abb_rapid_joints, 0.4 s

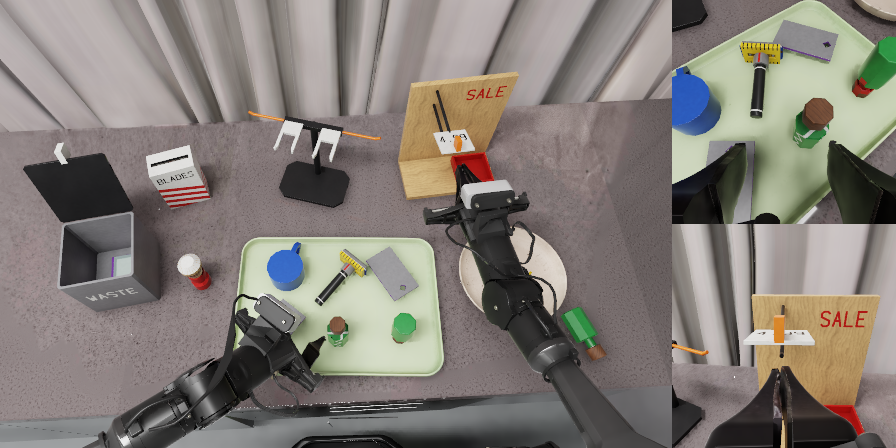R joints 15 75 -49 18 -19 -16, 426 -212 217, 99 13 -8, 13 -99 0, 0. L joints -55 64 -51 16 40 -24, 204 55 112, 49 -44 -75, -66 -75 0, 57. Camera 17 -8 848, 46 0 -89, -3 -100 -2
T_ROB_R: MoveAbsJ [15.4,75.4,-49.0,18.2,-19.2,-16.2], vmax, fine, tool0;
T_ROB_R: g_MoveTo 0.0;
T_ROB_L: MoveAbsJ [-55.3,64.3,-50.9,15.8,40.3,-23.6], vmax, fine, tool0;
T_ROB_L: g_MoveTo 57.1;

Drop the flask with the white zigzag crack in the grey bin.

T_ROB_L: MoveAbsJ [-57.6,69.2,-51.0,16.2,37.1,-24.5], vmax, fine, tool0;
T_ROB_L: g_MoveTo 58.2;
